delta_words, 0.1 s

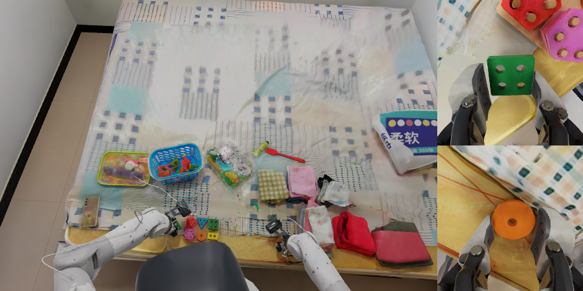R 297 1416 249, -16 96 23, 83 0 56, 42. L -195 1365 309, 22 96 16, 59 0 -81, 46. Camera 1428, 0 88 47, 100 0 0

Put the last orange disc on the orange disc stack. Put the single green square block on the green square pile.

R right 0 close 7 L right 23 up 24 away 5 cw 5 close 6
